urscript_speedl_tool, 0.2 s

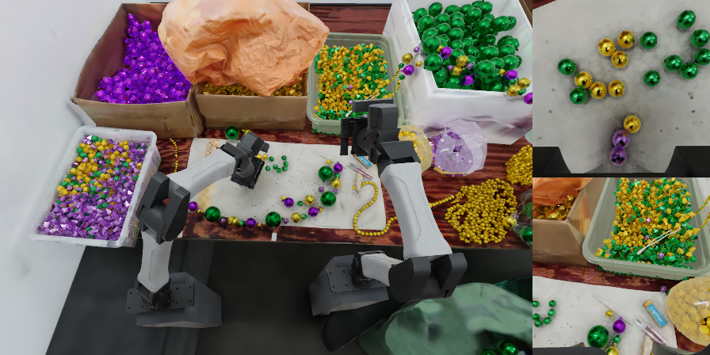R 246 725 481, -5 66 75, 100 -1 7, 73. L -86 932 454, 13 95 30, 91 0 -41, 35. Camera 958, -2 89 46, 100 2 0

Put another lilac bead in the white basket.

speedl(in_tool([0.000, 0.000, 0.000, 0.00, 0.00, 0.00]), a=5) # right
rq_move(4) # right
speedl(in_tool([-0.004, 0.005, 0.017, 0.00, 0.02, 0.00]), a=5) # left
rq_move(129) # left
